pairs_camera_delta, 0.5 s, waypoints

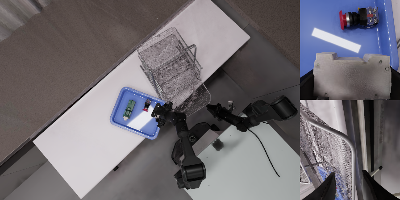R 368 46 1227, -68 -41 60, 29 60 74, 31. L 60 79 1176, -33 -3 94, 47 -87 14, 74. Camera 1288, 0 -14 -99

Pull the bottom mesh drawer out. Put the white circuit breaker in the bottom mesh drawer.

R: position x=+4 y=+0 z=+6 rotation rx=+0.3 ry=+1.5 rz=-0.1 grip=+1 | L: position x=+137 y=-50 z=+19 rotation rx=-1.9 ry=+1.9 rz=+8.7 grip=-42
